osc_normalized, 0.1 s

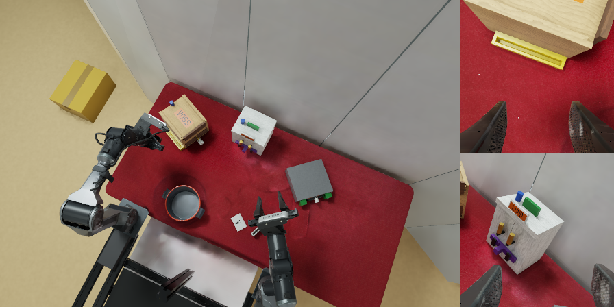R 267 -161 300, 84 48 -27, 55 -73 41, 63. L 308 327 205, 38 -7 -92, -10 -99 3, 44. Camera 99 -110 1290, 24 13 -96, 42 -91 -1

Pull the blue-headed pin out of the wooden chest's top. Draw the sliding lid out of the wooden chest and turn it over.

[0.031, 0.080, -0.022, -0.038, -0.050, 0.048, -0.23, 0.091, 0.022, -0.019, 0.000, -0.014, 0.003, 0.11]
